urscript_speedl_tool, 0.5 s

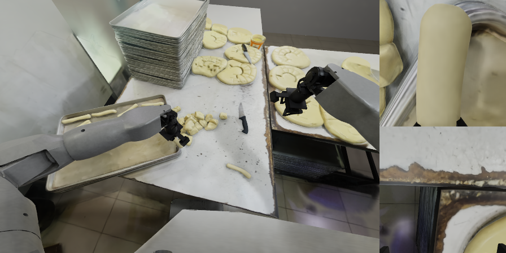R 458 514 397, 6 99 13, 12 -13 98, 65. L -90 648 305, 0 100 -1, -68 -1 -74, 20. Base. Head 2 60. Camera 765, 0 87 50, 100 0 0

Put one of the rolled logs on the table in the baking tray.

speedl(in_tool([0.000, 0.000, 0.000, 0.00, 0.00, 0.00]), a=5) # right
rq_move(67) # right
speedl(in_tool([-0.115, 0.048, -0.004, 0.00, 0.00, 0.10]), a=5) # left
rq_move(207) # left
set_base([0.000, 0.000, 0.000])
set_head([0.00, 0.00])
